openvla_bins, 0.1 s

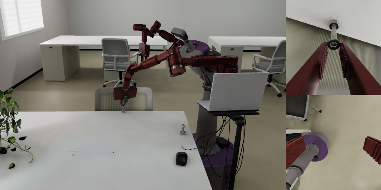R 11 -286 2340, -1 95 31, -30 -29 91, 92. L -148 60 1999, -17 66 73, -93 12 -33, 18. Camera 816, 0 -94 -34

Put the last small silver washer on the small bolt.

128 128 128 128 128 128 255 127 128 128 125 128 127 10
